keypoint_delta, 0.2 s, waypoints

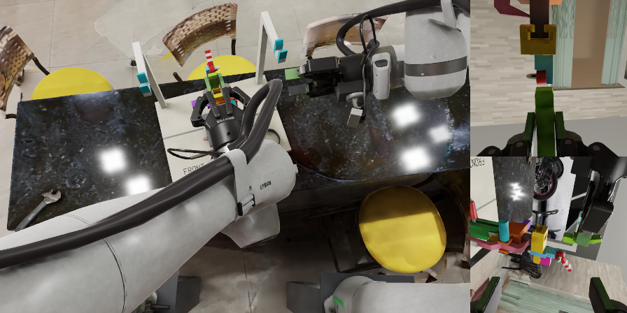R 107 644 389, -97 23 -4, -23 -96 -14, 83. L -51 611 373, -25 10 96, -97 4 -26, 18. Camera 917, -1 95 32, 100 1 0

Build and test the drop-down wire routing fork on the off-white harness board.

R500500499499496500501505500 L505527508515481505481483495
